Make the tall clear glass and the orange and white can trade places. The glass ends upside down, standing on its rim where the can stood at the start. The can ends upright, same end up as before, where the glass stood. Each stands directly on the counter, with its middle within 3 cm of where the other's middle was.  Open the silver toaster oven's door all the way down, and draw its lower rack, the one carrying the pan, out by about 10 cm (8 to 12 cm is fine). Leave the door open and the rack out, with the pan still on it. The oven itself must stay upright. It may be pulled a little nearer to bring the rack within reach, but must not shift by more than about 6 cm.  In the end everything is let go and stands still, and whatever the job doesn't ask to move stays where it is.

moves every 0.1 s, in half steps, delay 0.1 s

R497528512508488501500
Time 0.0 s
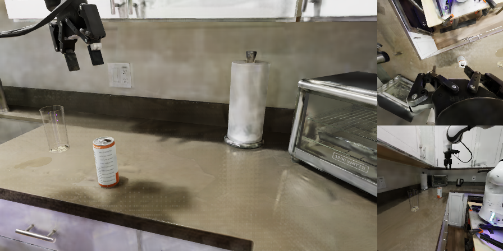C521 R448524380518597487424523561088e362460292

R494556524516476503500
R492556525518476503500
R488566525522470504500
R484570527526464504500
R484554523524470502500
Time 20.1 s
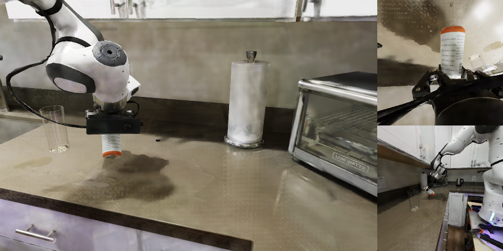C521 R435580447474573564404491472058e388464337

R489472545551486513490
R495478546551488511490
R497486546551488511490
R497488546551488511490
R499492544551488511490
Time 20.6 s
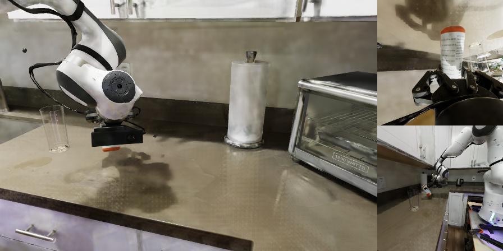C521 R432576453464547580408492463058e392466339

R505494544551488511490
R509500541549490511490
R511506539549490511490
R512514535539492507490
R512520531528494504490
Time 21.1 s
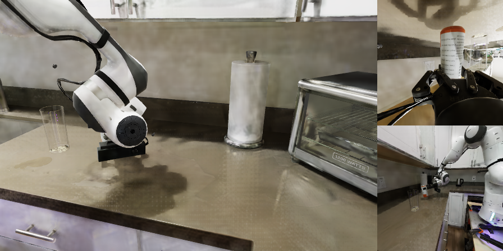C521 R430575456457522587410496456058e398471345

R512520529522494502490
R508514528518496503490
R510506525514496501490
R509504521512498501490
R509498519510498499490
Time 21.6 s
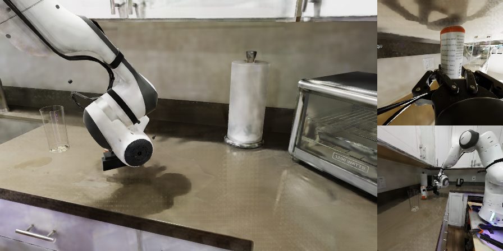C521 R431578457454513588411498454058e404477351

R509498517508498499490
R509498515506498500490
R509498515506500500490
R507500514
R505502508
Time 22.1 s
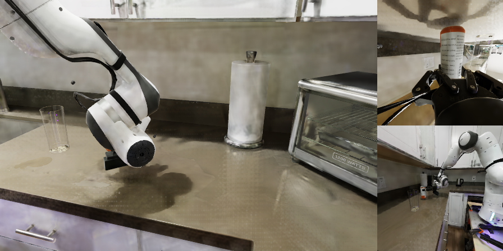C521 R431578459454511588411500454058e404478352

R502502504
hold
hold
hold
hold
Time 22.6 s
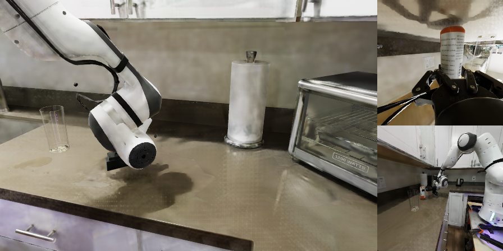C521 R432578460454510588411500454058e405479353

R498502498
R498506498
R498510498
R498514498
R498516498
R498518498
R498516500
R500516500
R500516502
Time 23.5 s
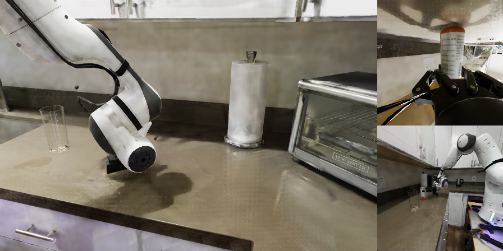C521 R432581459454510588411500454058e406480354

R500516502
R500520502
R500500500
R500500500500500500490
hold
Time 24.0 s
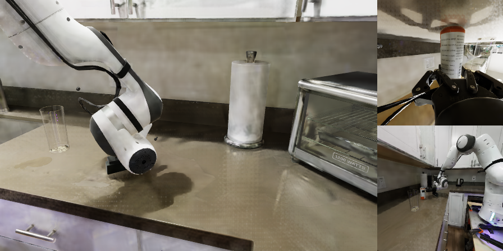C521 R432581460454509588411500454058e406480354

hold
R500500500500500500531
R498500500500500500531
R500500498500500500531
R500504498498500500523
R512504469498498500514
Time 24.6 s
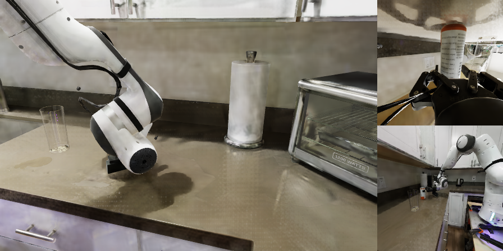C521 R432580460454508588411500454079e407480354

R524500442
R531498422
R521496400498492500500
R507492391498490500500
R467486398498486500500
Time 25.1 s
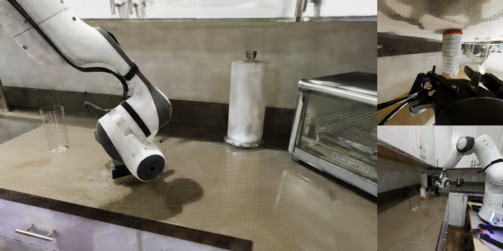C521 R438580451453507588412500453088e409480351

R436480410498486500500
R431482435498488498500
R414480450498486498500
R405482456498486498500
R397484459498484500500
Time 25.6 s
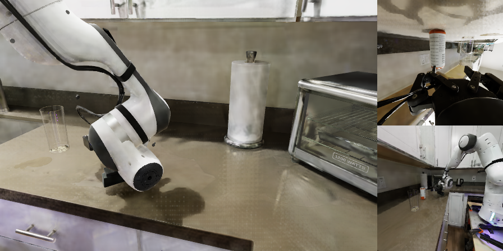C521 R431578440448506585415500448088e408476347

R390486471498482500500
R384488482498480500500
R401490487498482498500
R404496505498482498500
R411502514498482498500
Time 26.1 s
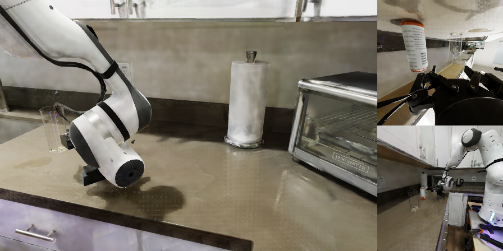C521 R413575439440503580420500440088e404473345

R417506522498482498500
R441508516498486496500
R453512519496488496500
R465514522496490496500
R470518524496490496500
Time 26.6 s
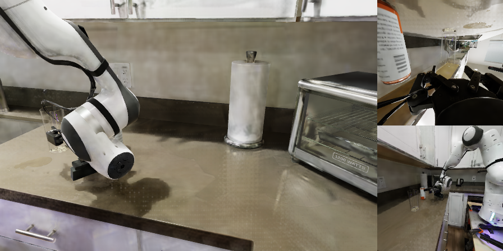C521 R402574443433502574426500433088e401473347

R472522524496492496500
R474524524494492498500e488512529
R477524522494494498500e488512527
R481524519494494498500
R485522517494496498500
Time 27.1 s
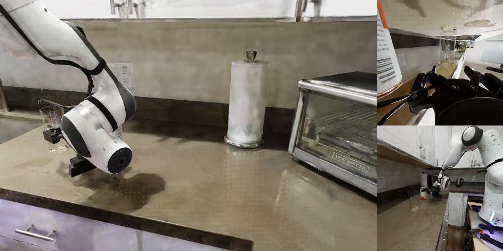C521 R396575446429501571429501429088e400474349

R489520517494496498500
R491518515494498498500
R495518512494498498500
R497516508494498498500
R498518506494500498500
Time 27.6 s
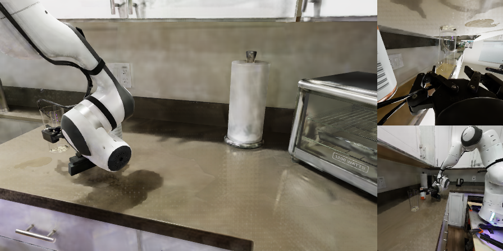C521 R395575448428501570430502428088e400475351

R500516504494500500500
R500518504494500500500
R500516504494500500500
R500514504494500498500
R500510504
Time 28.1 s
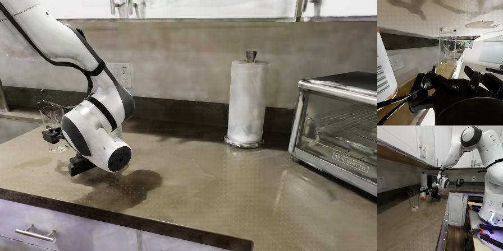C521 R395576448428502570430501428088e400475351

R500506504
R502504502
hold
hold
hold
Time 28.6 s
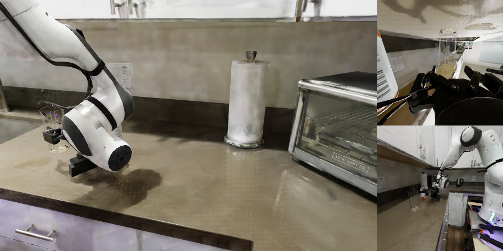C521 R395577449428504570430500428088e399476352

hold
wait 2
R479504519
R463510539500498502500
R463510539
R455510543
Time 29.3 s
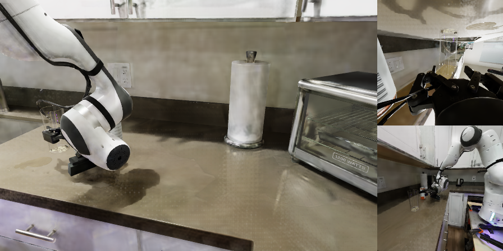C521 R393577451429504570430500428088e398476353

R459510543
R463508541
R472506530
R478506526
R482506523
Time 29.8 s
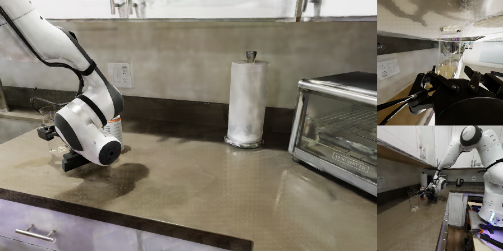C521 R385578457428504569431500428088e396477356

R482506523
R481506521
R481506521
R483506519
R483506519
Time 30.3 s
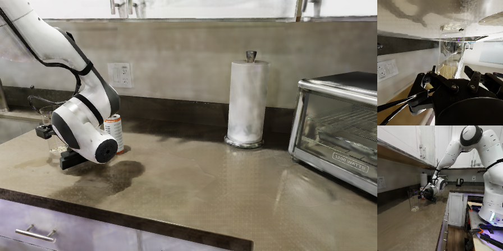C521 R382578460428503569431500428088e395478357

R485506517
R489506513
R495504510
R497504508
R498504506
